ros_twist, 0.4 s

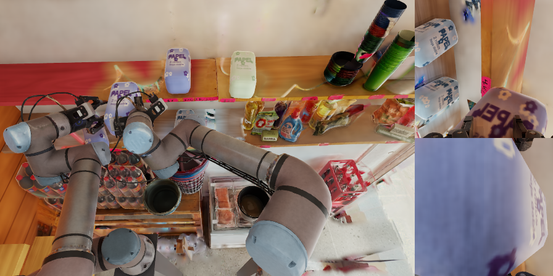R 442 245 435, 83 21 -52, 53 0 85, 0. L 441 375 439, 76 -46 -46, 52 0 85, 48. Camera -160 0 1096, 57 0 -82, -2 -100 -1

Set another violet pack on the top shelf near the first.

right_twist: {linear: {x: 0.005, y: 0.000, z: 0.002}, angular: {x: 0.00, y: 0.00, z: 0.00}}
right_gripper: {position: 0.000}
left_twist: {linear: {x: 0.005, y: 0.000, z: 0.005}, angular: {x: 0.00, y: -0.01, z: 0.00}}
left_gripper: {position: 0.047}
